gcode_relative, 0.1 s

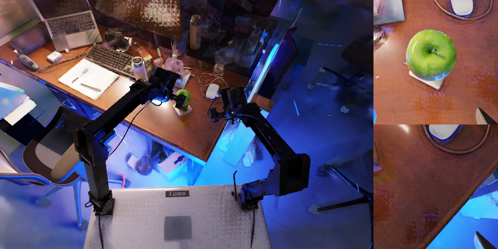R 362 -223 140, 59 14 -79, 24 -97 1, 87. L 412 6 194, 52 -34 -79, -54 -84 1, 87. Camera -177 -33 886, 54 -2 -84, -4 -100 0

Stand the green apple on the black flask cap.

T2 G91 G1 X0.8 Y-0.7 Z-2.0 A0.1 B0.1 C0.0 S87.8
